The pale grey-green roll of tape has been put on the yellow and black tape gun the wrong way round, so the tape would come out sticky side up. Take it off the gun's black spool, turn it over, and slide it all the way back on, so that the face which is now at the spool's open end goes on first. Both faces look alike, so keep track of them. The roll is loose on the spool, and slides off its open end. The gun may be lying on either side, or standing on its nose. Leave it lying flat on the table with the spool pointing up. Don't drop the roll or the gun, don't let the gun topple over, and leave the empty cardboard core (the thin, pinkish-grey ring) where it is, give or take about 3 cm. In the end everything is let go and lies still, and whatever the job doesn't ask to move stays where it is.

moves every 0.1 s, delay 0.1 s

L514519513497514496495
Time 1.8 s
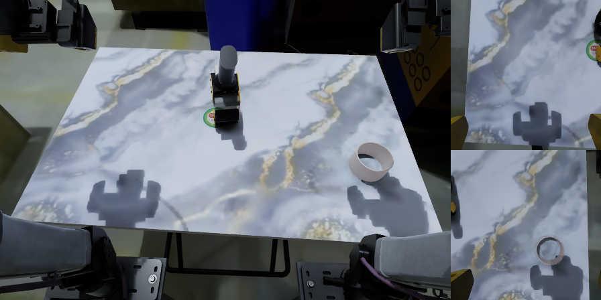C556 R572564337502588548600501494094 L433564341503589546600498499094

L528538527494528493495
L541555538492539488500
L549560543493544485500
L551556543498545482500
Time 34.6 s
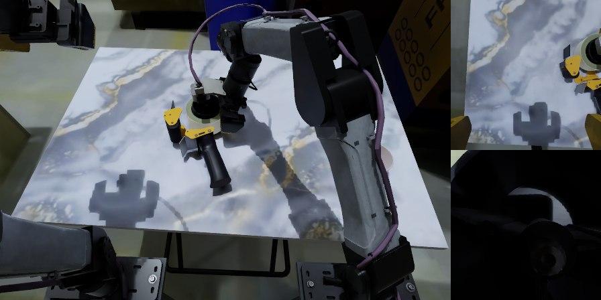C556 R495639368466594492485503599093 L433564341503588547600497499089

R492495501
R492495501
R492496501
R492496501
R493497501
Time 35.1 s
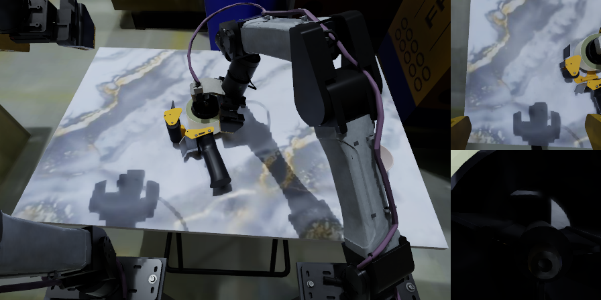C556 R494638368466594493485502599093 L433564341503588547600497499089

R495499500
R498501499
R498501499
R498501499
R498501499
R498501499
R498501499
R498501499
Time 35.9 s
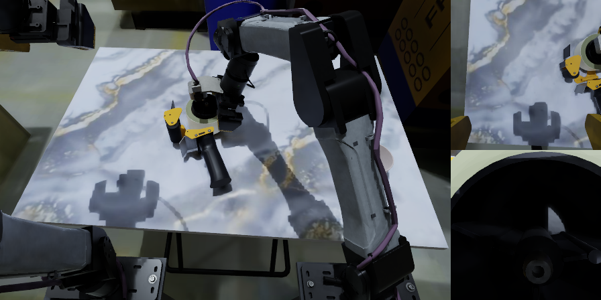C556 R493637368465594493485502599094 L433564341503588547600497499089

R498501499
hold
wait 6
R499500499500500501495
R499501499500500501495
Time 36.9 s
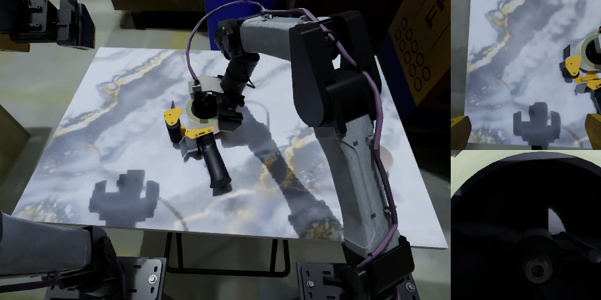C556 R493637368465593493485502599094 L433564341503588547600497499089

R499500499500500500495
R499500499500500500505
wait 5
R500498500
R501496500
R501494500
R501491500
R501491500
R501491500
R501491500
R501491500
R501491500
R501492500
R502493500
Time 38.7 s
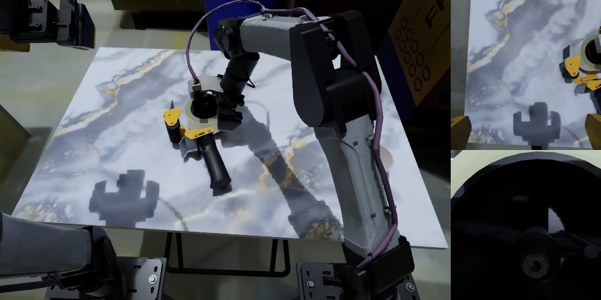C556 R493636368464593492485503599092 L433564341503588547600497499089

R502495500
R502496501
R502496501501499500505
R502496501
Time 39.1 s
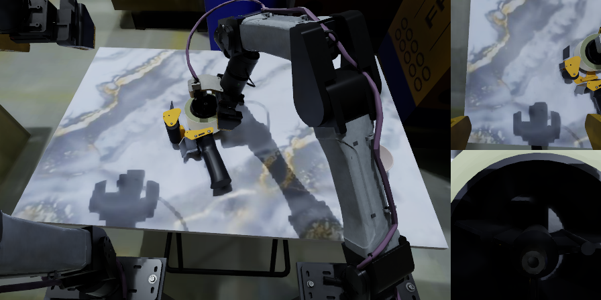C556 R493636368464593492485503599092 L433564341503588546600497499089

R502497501
R502497501
R502497501
R501497501
R501497501
R502497501
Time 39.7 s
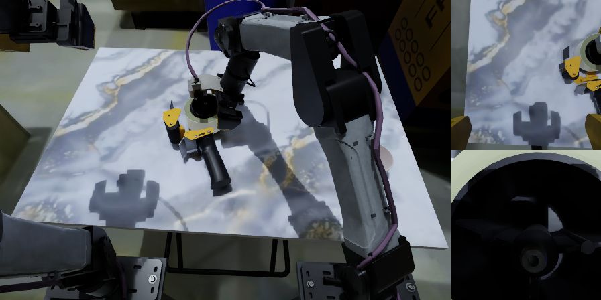C556 R493636368464593492485503599092 L433564341503588546600497499089

R501497501
R501497501
R501498501
R501498501
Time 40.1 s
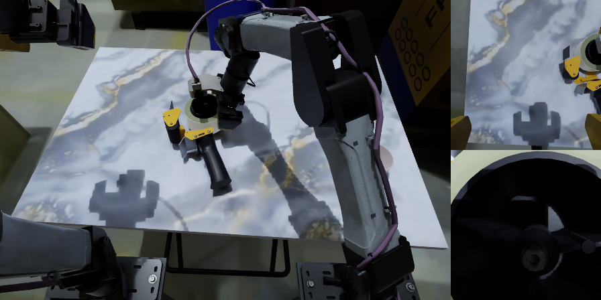C556 R493636368464593492484503599091 L433564341503588546600497499089

R501498501
R501498501
R500498501
R500498501
R500498501
R500498501501501500514
R500498501
hold
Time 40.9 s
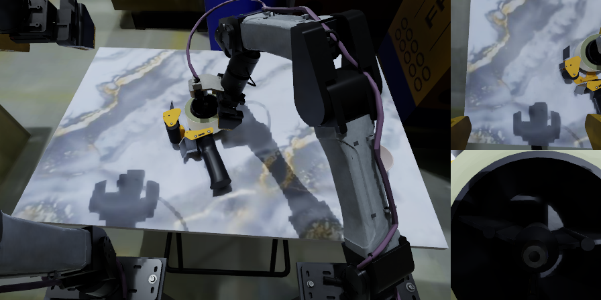C556 R493635368464593492484503599093 L433564341503588546600497499089

R500504501
R501510501
R501511501
R503515502
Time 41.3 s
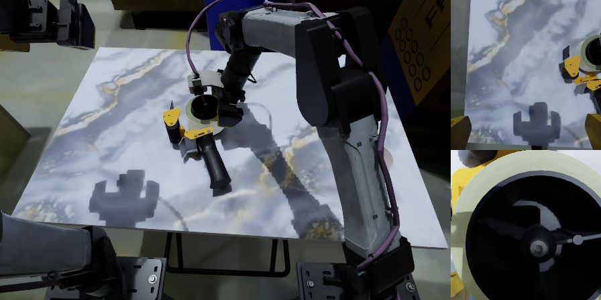C556 R493633368463593493484502599093 L433564341503588546600497499089

R504519502500502499500
R504518502
R504515500500509499500
R505510498500517499500
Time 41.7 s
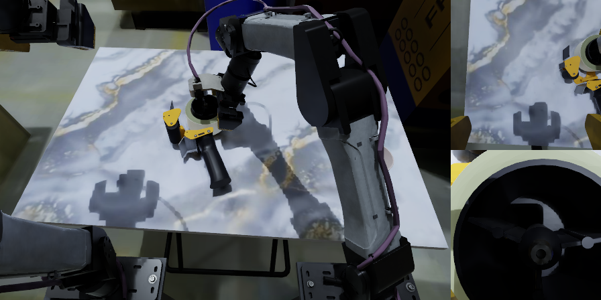C556 R493636367463593493486501599094 L433564341503588546600497499089

R505506498500517499500
R503499499500515499500
R501498501500509499500
R500500502501506498500
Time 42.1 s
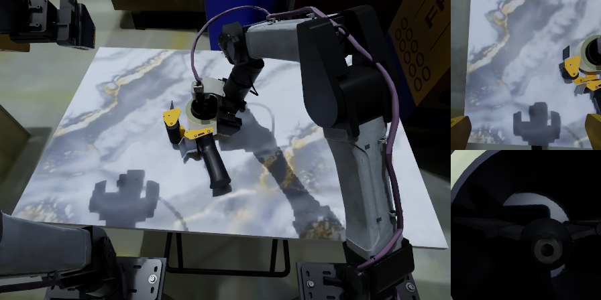C556 R494638366461592497500503600094 L433564341503588546600497499089

R498500503501503498500
R496500503502502498500
R494500503502502498500
R494500503
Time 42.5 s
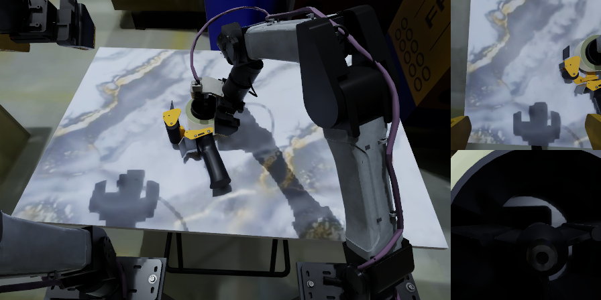C556 R493638366462592498502503600094 L433564341503588546600497499089

R495499502
R496499502
R497499502
R497499502
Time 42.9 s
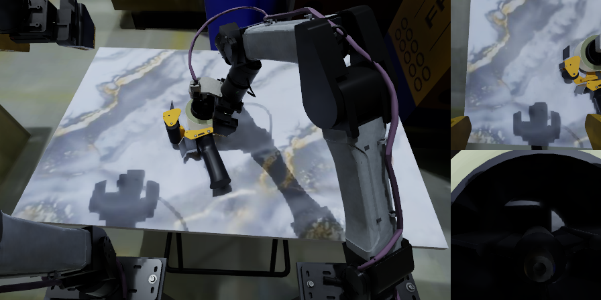C556 R493638366462593499503502600094 L433564341503588546600497499089

R497499502
R497499502
R497499502
R497499502
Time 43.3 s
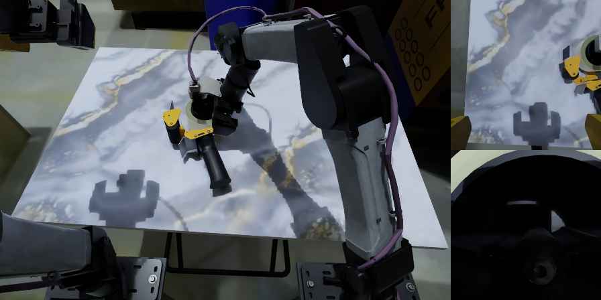C556 R493638366464593500503502600094 L433564341503588546600497499089

R497499502
R498500501
R498500501
hold
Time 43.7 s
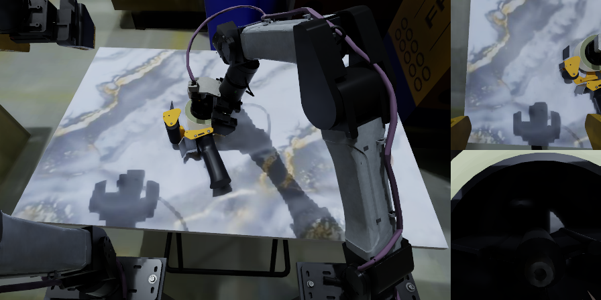C556 R492638366464593500503501600094 L433564341503588546600497499089

hold
R499501500499500501495
R499501500499500501495
R499501500499500501495
R500502499499500500505
R500502499
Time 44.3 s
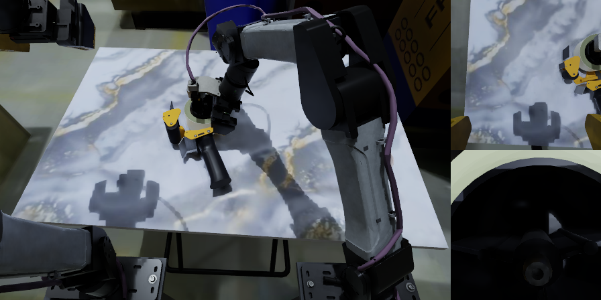C556 R492637367464593500503501600094 L433564341503588546600497499089

R500502499
R500502499
hold
hold
R500502499
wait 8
R501499499
R501497499
R501494500
R501491500
R501491501
R501491501
R501492501
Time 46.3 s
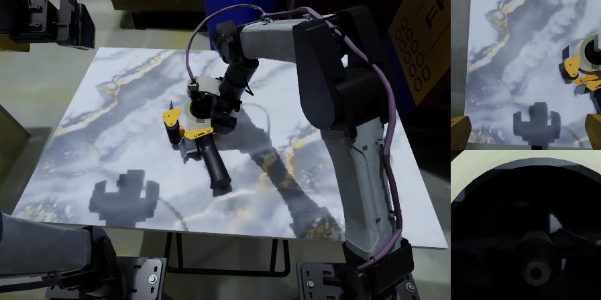C556 R492637367464593499503502600094 L433564341503588546600497499089

R501492501
R501493501
R501493501
R501494501
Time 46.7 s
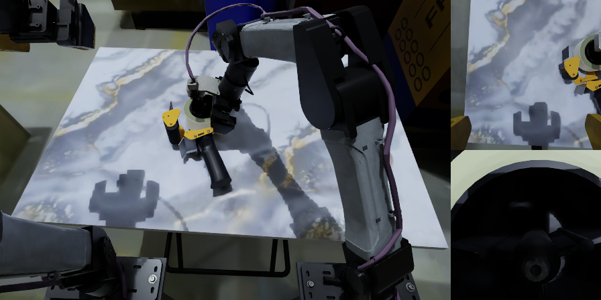C556 R492637367463593499503502600094 L433564341503588546600497499089

R501495501
R502495501
R502495501
R501496501
R501496501
R501496501
R501496501
R501496501
R501496501
R501496501
R501496501
R501497501
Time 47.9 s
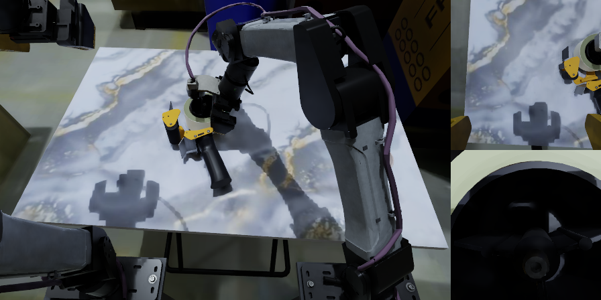C556 R492636366464593499503502600094 L433564341503588546600497499089

R501498501
hold
hold
R500502502
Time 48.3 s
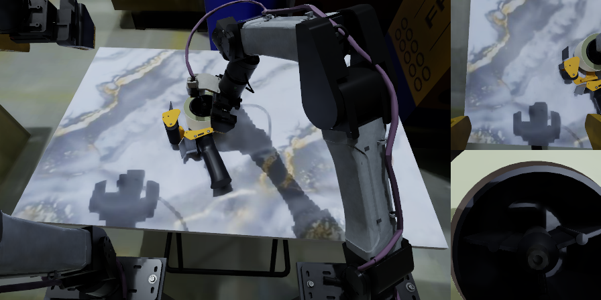C556 R492635366463593499503502600094 L433564341503588546600497499089

R500502501
R500502501
R500494501503500501500 L500500500500500500460
R500486501505500502500 L500500500500500500460
R501479500506500503500 L500500500500500500475
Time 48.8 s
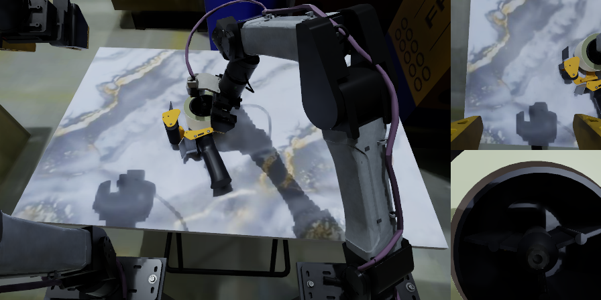C556 R492634366463593500503501600094 L433564341503588546600497499050

R501476500506500503500 L500500500500500500495
R500477500506500503500
R500480499505499503500
R501480498505499502500
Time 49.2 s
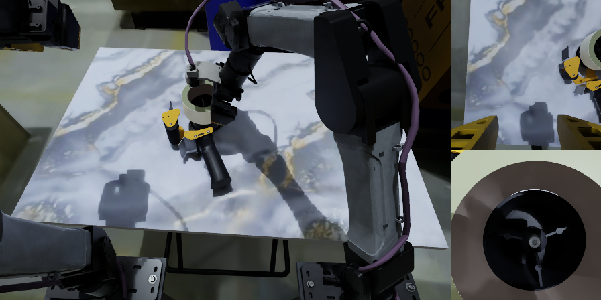C556 R492624367460591507503493600094 L433564341503588546600497499046

R501477498505500503500
R501473497506499503500
R501471497507500503500
R501475496505505505500
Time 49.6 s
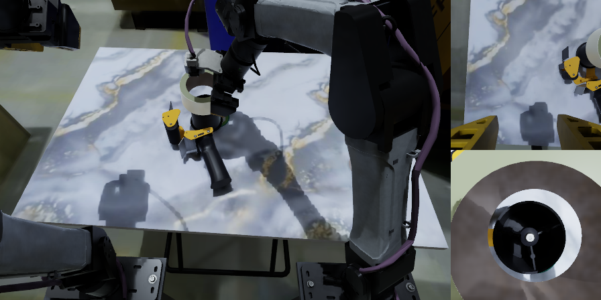C556 R492614367456589514503486599094 L433564341503588546600497499046

R502481496503510507500
R504485496500521514500
R503484498499530520500
R502479499498536527500
